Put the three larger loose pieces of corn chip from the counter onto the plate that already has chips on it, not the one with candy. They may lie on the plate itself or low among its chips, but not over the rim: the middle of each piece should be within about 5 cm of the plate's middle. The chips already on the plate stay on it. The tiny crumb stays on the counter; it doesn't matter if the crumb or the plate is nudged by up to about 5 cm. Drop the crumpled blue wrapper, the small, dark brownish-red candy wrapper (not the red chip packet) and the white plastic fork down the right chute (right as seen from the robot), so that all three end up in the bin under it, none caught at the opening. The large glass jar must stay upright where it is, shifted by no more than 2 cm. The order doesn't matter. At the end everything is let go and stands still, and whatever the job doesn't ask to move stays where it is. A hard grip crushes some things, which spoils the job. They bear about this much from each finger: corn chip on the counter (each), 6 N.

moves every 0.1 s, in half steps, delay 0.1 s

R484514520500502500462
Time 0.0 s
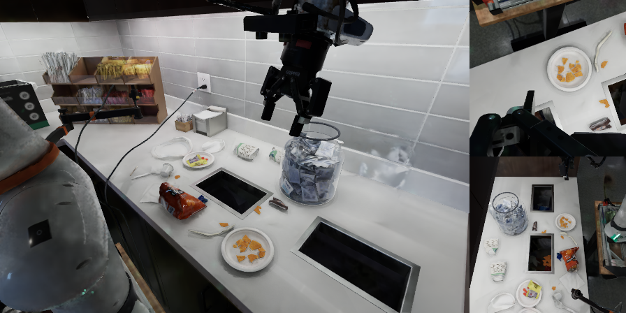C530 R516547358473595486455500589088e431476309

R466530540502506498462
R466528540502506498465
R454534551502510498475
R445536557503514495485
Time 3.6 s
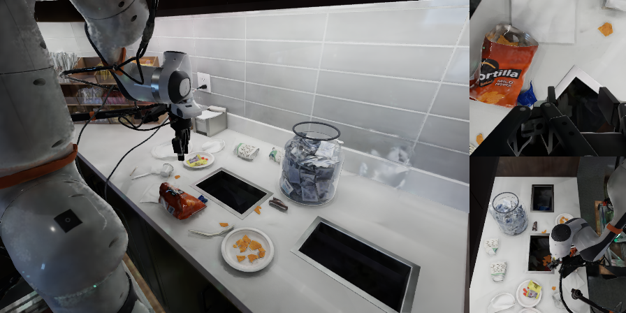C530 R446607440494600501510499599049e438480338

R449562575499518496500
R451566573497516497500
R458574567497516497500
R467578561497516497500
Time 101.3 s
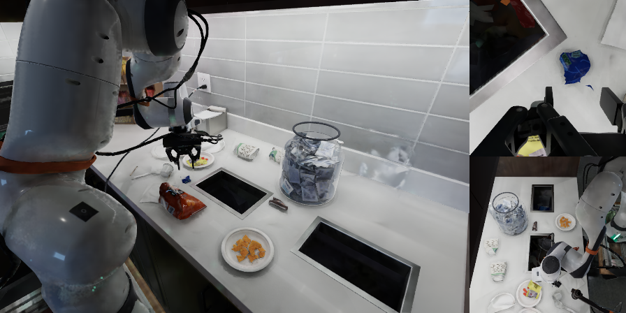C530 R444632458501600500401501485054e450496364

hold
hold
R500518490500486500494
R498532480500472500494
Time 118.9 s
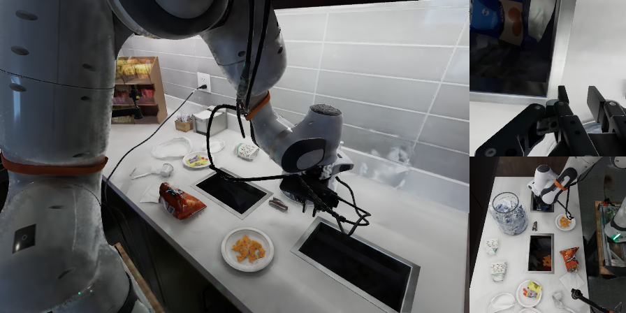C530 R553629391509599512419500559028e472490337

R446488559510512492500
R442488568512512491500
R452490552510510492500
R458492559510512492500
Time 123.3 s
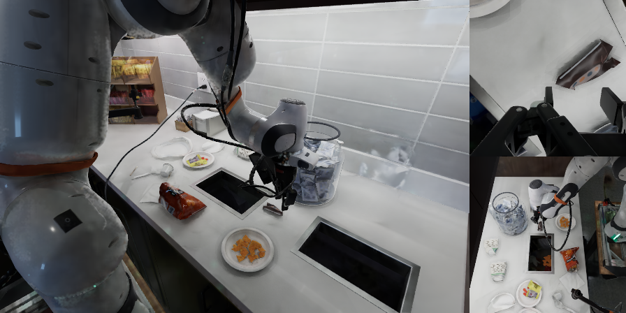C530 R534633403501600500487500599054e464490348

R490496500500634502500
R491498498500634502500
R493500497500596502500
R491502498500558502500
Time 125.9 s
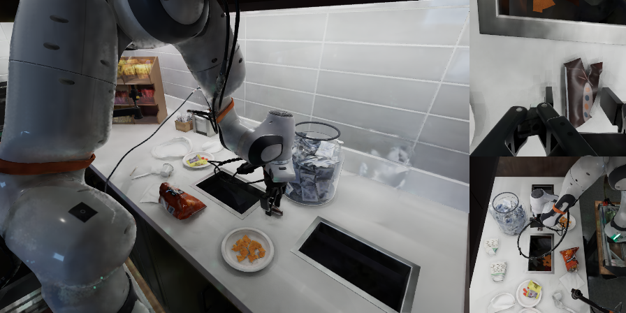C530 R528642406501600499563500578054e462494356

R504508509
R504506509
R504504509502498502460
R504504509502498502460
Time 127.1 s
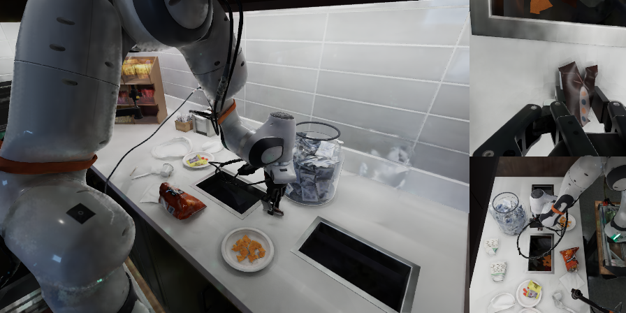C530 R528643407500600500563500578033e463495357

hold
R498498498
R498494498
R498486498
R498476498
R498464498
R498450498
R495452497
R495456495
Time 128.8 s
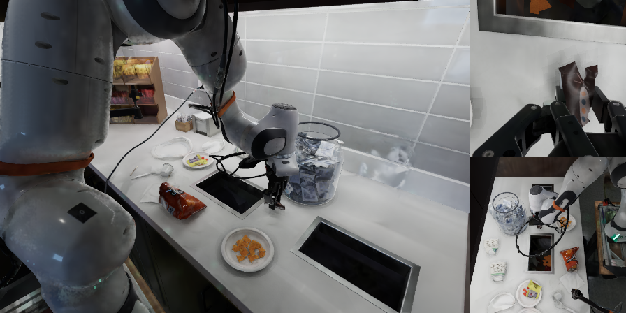C530 R529637407500600501562499579033e462492354

R495504495
R500506498
R504504501
R505502503
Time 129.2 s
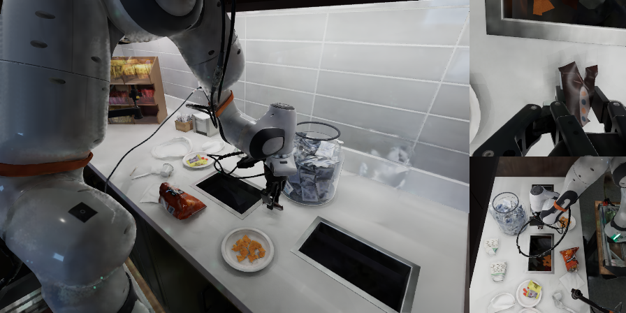C530 R527637406500600500563500578033e461492353

R505502503
R505502503
R505502503
R505502503
R505502503
R503502503
R502502502
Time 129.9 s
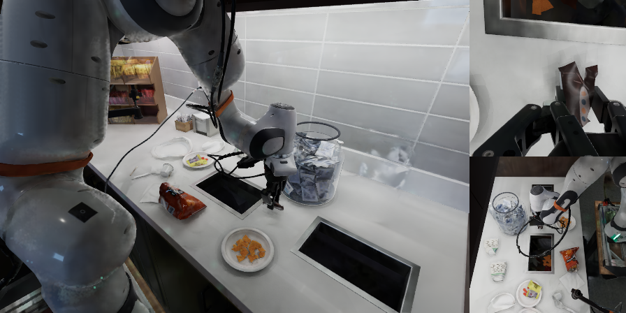C530 R528637406500600500563500578033e461492353

R502504502
hold
R507472494500494500490
R511440487498488500490
R523426466500484500490
R531420446500482502490
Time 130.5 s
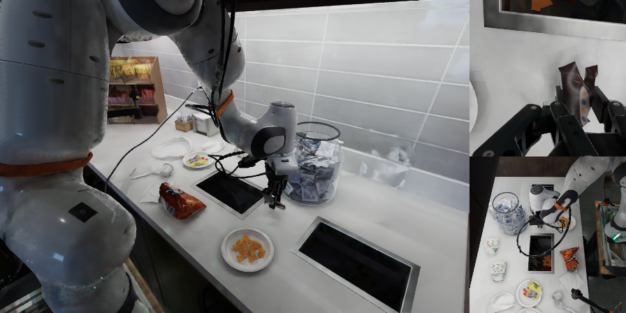C530 R530634406502600500561499579033e461491352

R533426429501480504490
R534448414499478506490
R535466408499476506490
R535480408499476506490
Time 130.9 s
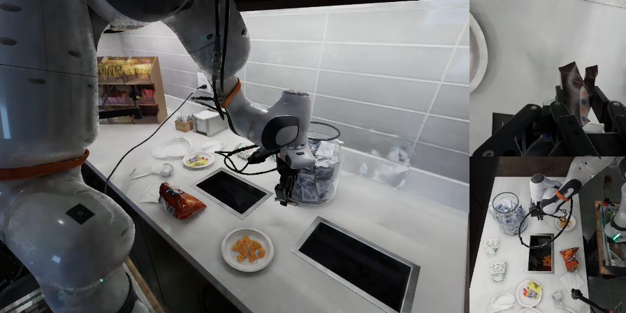C530 R537626397503600500555499584033e460487345

R520488432499482506490
R523490437501482506490
R532490440501480506490
R542490433501478506490
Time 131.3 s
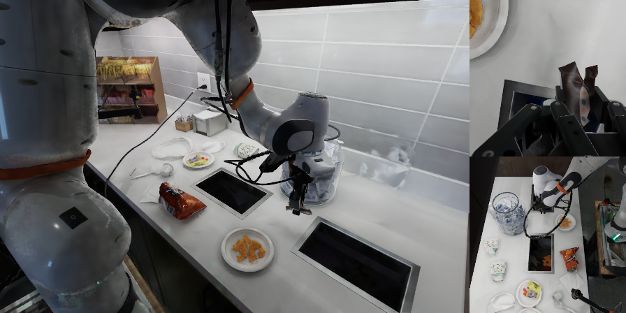C530 R544625387502600499548500588033e462486342

R533490447501482506490
R543492453501482506490
R552492460501480506490
R566494456501478506490
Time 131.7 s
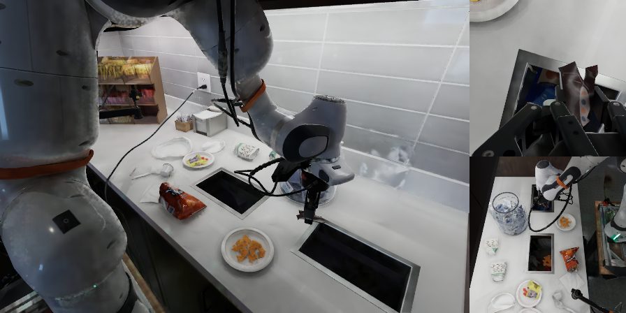C530 R550624377503600499541500591033e464487340

R554498467501484506490
R560506468501484506490
R568510472504482507490
R579512470504480507490
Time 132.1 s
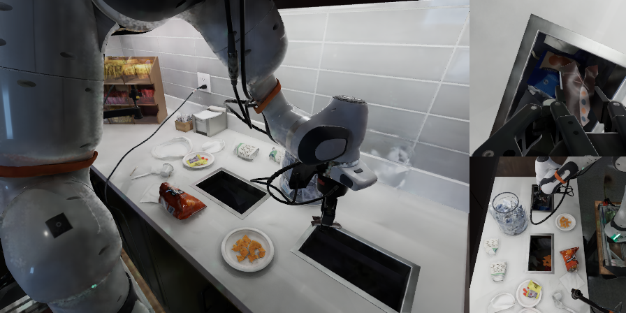C530 R559623370503600498534501594033e468488339

R563512480504484507490
R560526482504484507490
R551536491504484507490
R546540496504484507490
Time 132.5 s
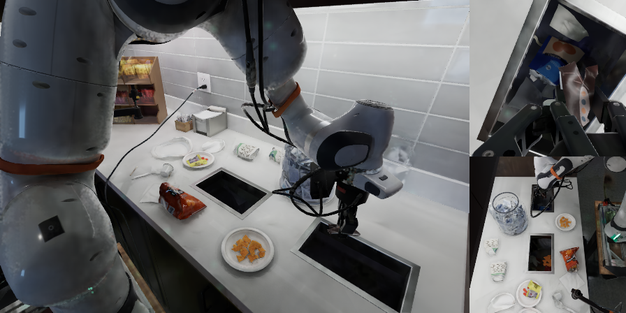C530 R568624365503600498528501596033e473491340

R544540496506486507490
R533530501506490507490
R524530505505492505490
R514528509505492505490
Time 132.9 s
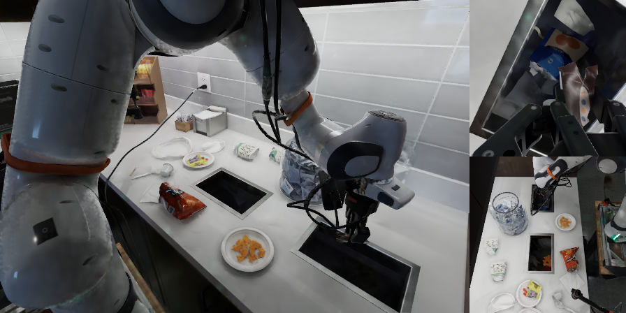C530 R574629362502600497523502597033e478495342

R509526512507492505490
R509526512507492505490
R513526511507494503490
R514526509507494503490
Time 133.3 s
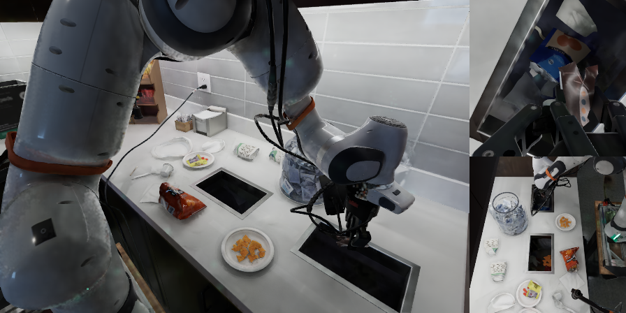C530 R574632362501600497521503598033e480497343

R514526509507494503490
R512522510507494503490
R513516511507496503490
R511510512508496500490
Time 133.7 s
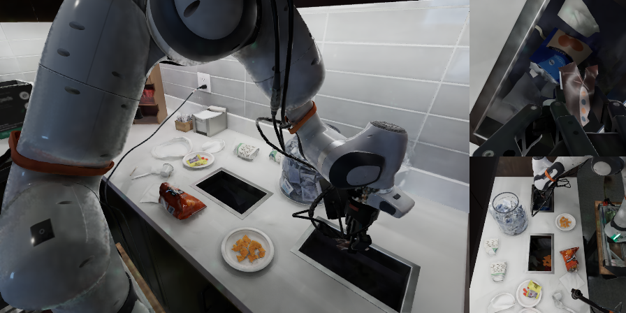C530 R575635361500600496520503598033e482499343

R511506512508496500520
R509506512509496502520
R507506511507498503520
R506506507507498503513
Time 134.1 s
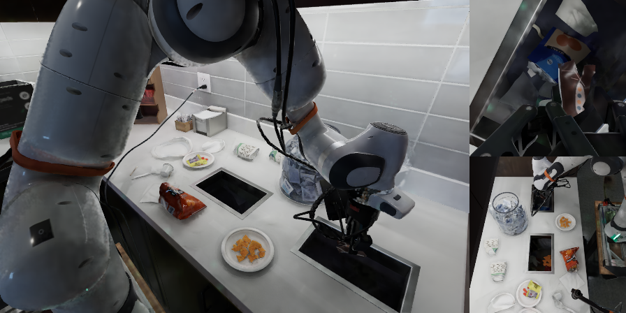C530 R575635362501600498519502598045e482499343

R505504505
R503502503
R500500502
hold
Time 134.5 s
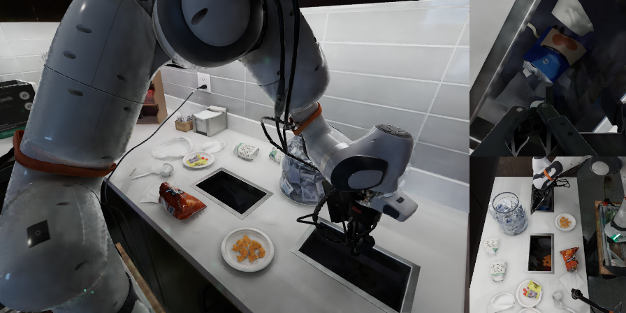C530 R576636363500600500518500598053e483500343

R494498501
R494498499
R496498499
hold
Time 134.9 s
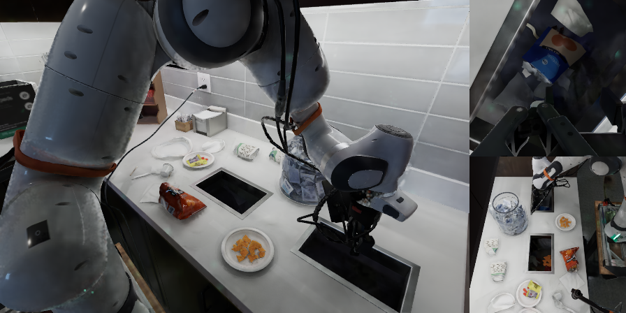C530 R576636363500600500518500598053e484500343

hold
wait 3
R498466498
R495432497
R484392493498500498534
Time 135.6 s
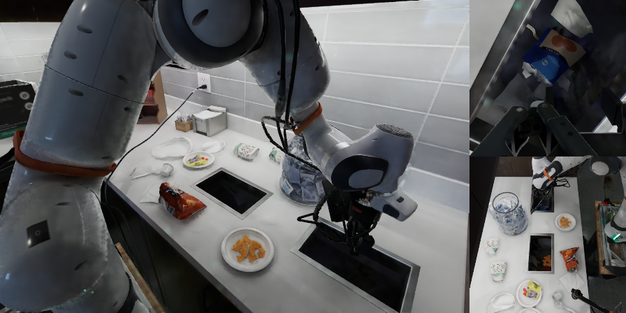C530 R576635363499600501518499598053e483500342

R468362487498500498534
R444354478498500498531
R420362471496502499522
R404386464496502499513
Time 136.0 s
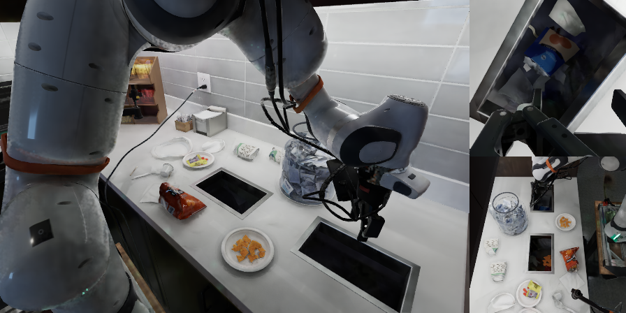C530 R575618363499600502517498599079e476492338

R399408463
R420444471
R444472478
R464492486
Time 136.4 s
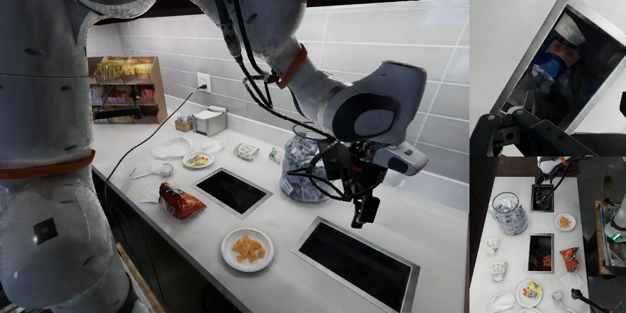C530 R565604360499600502517498599088e464484330

R477502489495504497500
R486504491493504497500
R488502492495502497500
R492500494
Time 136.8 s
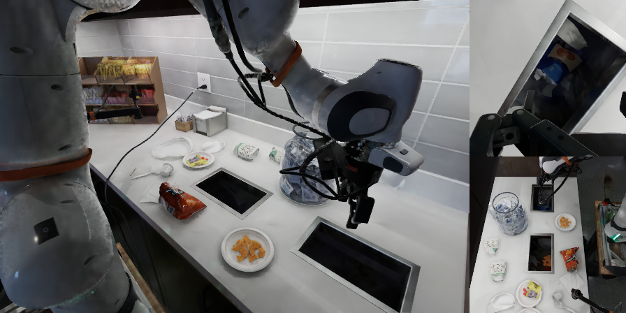C530 R563604359498600501518499598088e462482328

R495496497
R499496496
hold
hold
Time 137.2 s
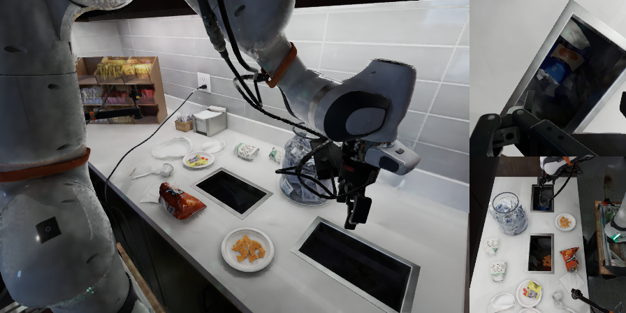C530 R562603358499600500518500598088e461482327

hold
hold
hold
hold
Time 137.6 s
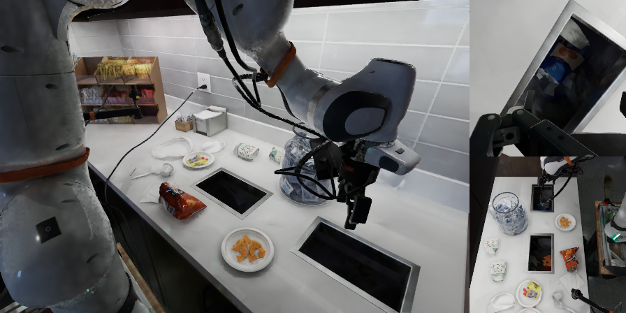C530 R562603358500600500518500598088e460482327

hold
hold
hold
hold
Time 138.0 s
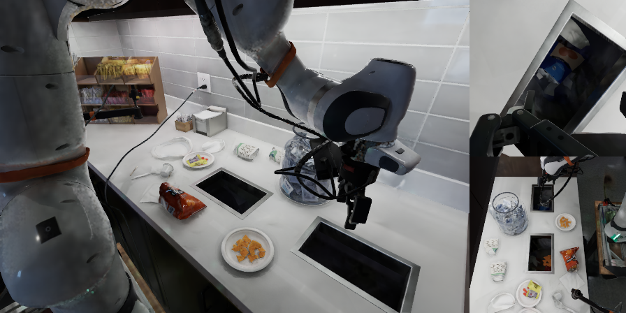C530 R562603358500600500518500598088e460482327

hold
hold
hold
hold
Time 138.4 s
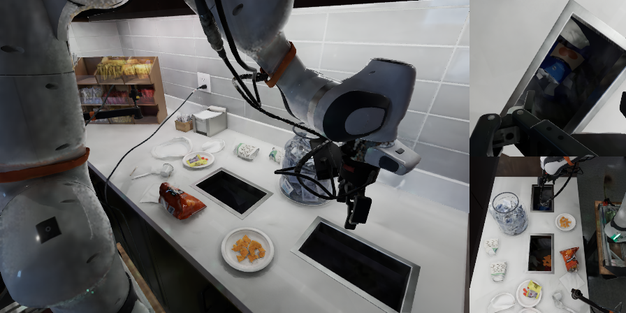C530 R562603358500600500518500598088e460482327

hold
hold
hold
hold
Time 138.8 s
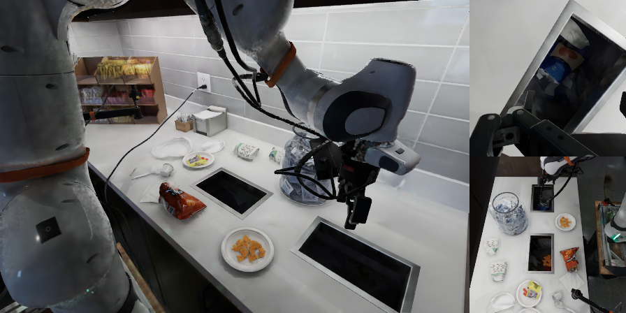C530 R562603358500600500518500598088e460482327

done
